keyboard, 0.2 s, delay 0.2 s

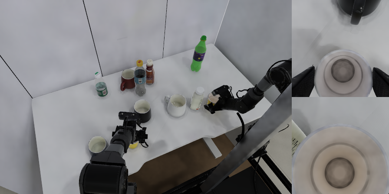R 353 886 612, -33 76 56, 86 0 51, 84. L -62 833 401, 4 91 41, 100 0 -8, 73. Camera 921, 0 81 59, 100 0 0

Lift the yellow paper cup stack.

L> a1 r3 x2
